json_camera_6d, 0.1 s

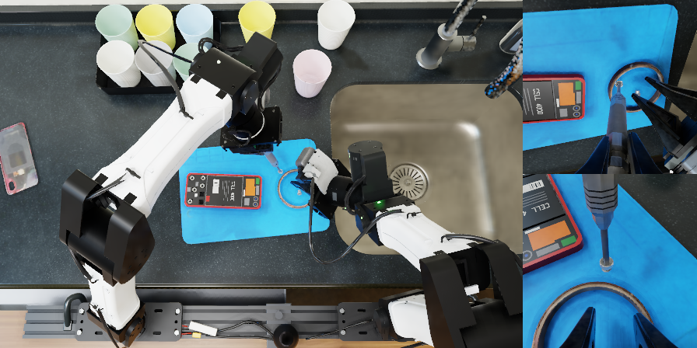R 78 16 877, -68 -16 72, 46 -85 25, 26. L 7 -46 788, 30 37 88, 95 -8 -29, 14. Camera 887, -1 -26 -96
{"right": {"position": [0.078, 0.016, 0.877], "rotation": [-0.571, -0.502, -0.649, 0.462, -0.851, 0.252], "gripper": 0.026}, "left": {"position": [0.007, -0.046, 0.788], "rotation": [0.042, -0.925, 0.378, 0.953, -0.076, -0.292], "gripper": 0.014}}

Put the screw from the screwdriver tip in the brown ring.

{"right": {"position": [0.078, 0.013, 0.872], "rotation": [-0.564, -0.488, -0.666, 0.459, -0.856, 0.238], "gripper": 0.026}, "left": {"position": [0.025, -0.039, 0.788], "rotation": [0.115, -0.917, 0.382, 0.942, -0.021, -0.335], "gripper": 0.000}}
